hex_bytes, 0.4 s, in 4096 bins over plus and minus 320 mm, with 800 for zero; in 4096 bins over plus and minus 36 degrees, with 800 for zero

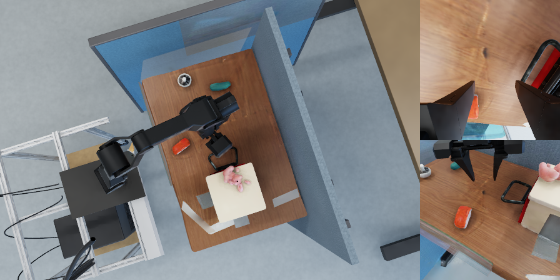R -7 1219 116, 7 98 -19, 64 -19 -75, 50. Camera 1290, 0 100 8, 100 0 0

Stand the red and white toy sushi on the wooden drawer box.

7217B38268F58B28326B6
